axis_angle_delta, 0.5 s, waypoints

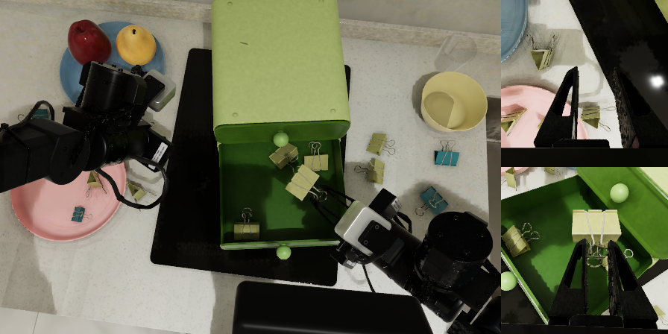R 297 -48 207, 60 71 -38, 80 -55 25, 15. L 395 215 124, 42 -14 -90, -48 -87 -9, 26. Camera 170 40 760, 28 2 -96, 9 -100 0

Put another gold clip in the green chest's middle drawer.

right position: 2.1 6.7 -1.8; rotation: -0.03 0.75 -0.66 12.5; gripper: 0.0
left position: 4.9 3.7 -4.5; rotation: 0.27 0.79 -0.55 16.2; gripper: 2.5
